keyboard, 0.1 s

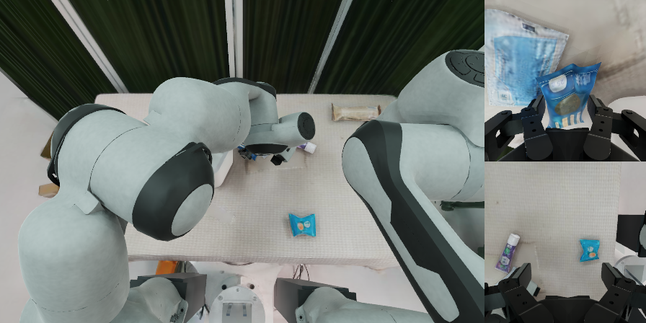R 270 554 213, 1 100 1, -2 1 -100, 85. L 21 837 406, -43 86 26, -53 -1 -85, 52. Camera 863, 1 93 38, 100 -1 0

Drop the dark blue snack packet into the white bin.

L> d1 r10
